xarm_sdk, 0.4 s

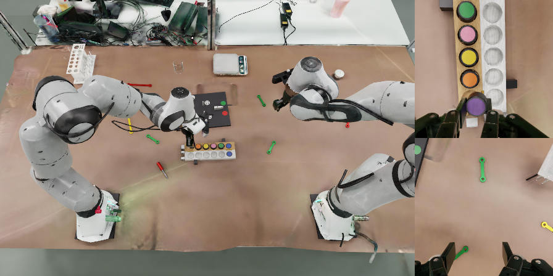R 407 -319 212, 17 1 -98, 38 -92 6, 67. L 288 107 74, -15 -7 -99, -99 -1 15, 29. Camera -300 28 1286, 45 0 -89, 0 -100 0
right.set_servo_cartesian([406.8, -318.8, 212.0, 176.5, -9.4, 22.9])
right.set_gripper_position(648)
left.set_servo_cartesian([287.7, 107.4, 73.5, 171.3, -3.7, -88.7])
left.set_gripper_position(280)

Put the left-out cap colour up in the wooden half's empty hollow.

right.set_servo_cartesian([438.0, -343.2, 217.9, 178.5, -3.4, 21.6])
right.set_gripper_position(644)
left.set_servo_cartesian([294.3, 116.4, 66.7, 178.7, -0.8, -87.6])
left.set_gripper_position(0)
